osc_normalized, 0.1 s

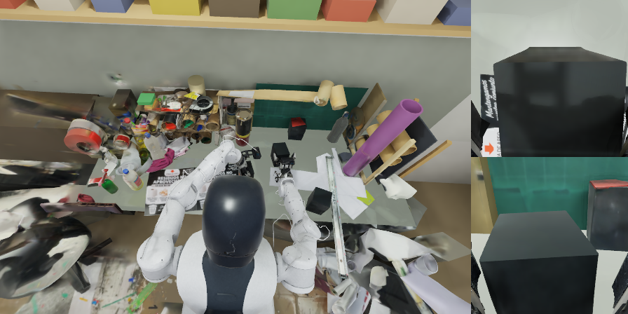R 691 -297 144, 97 8 24, 8 -100 0, 119. L 560 -77 147, 13 -48 -87, -97 -26 0, 119. Camera -101 -22 1281, 54 2 -84, 5 -100 1

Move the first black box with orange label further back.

[0.000, 0.000, 0.000, 0.000, 0.000, 0.000, -1.00, 0.001, 0.001, 0.009, -0.003, -0.003, 0.000, -1.00]
